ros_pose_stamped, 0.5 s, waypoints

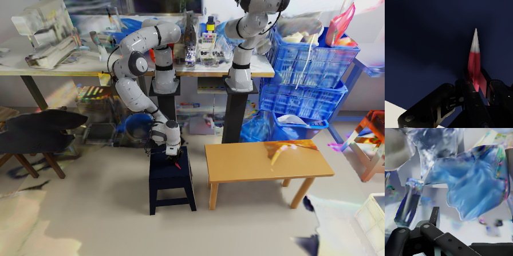R 343 -303 384, 47 0 -88, -1 100 0, 88. L -397 198 -382, 0 -1 -100, 58 -82 1, 17. Camera -1305 118 750, 74 -3 -67, -4 -100 0
right_pose: {position: {x: 0.3430, y: -0.3026, z: 0.3841}, orientation: {x: -0.005, y: 0.970, z: -0.001, w: 0.242}}
right_gripper: {position: 0.0878}
left_pose: {position: {x: -0.3973, y: 0.1977, z: -0.3818}, orientation: {x: 0.953, y: 0.303, z: 0.001, w: 0.003}}
left_gripper: {position: 0.0168}

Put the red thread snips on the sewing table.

left_pose: {position: {x: -0.4197, y: 0.2217, z: -0.2615}, orientation: {x: 0.959, y: 0.284, z: 0.002, w: 0.000}}
left_gripper: {position: 0.0002}
